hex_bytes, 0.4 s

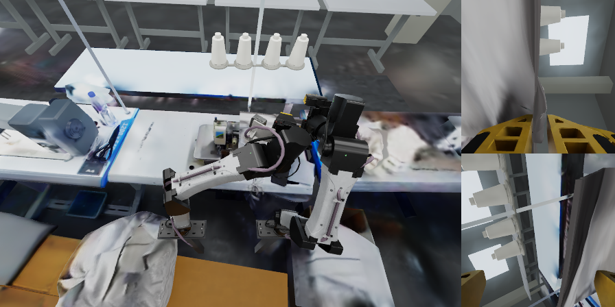R 239 449 440, -10 46 88, -9 88 -47, 81. L 172 453 426, 21 11 97, 10 -99 9, 9. Camera 929, 1 84 54, 100 -2 0

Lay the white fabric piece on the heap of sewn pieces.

8078078087EF7FF802D317F47F58058037F97FDFFF
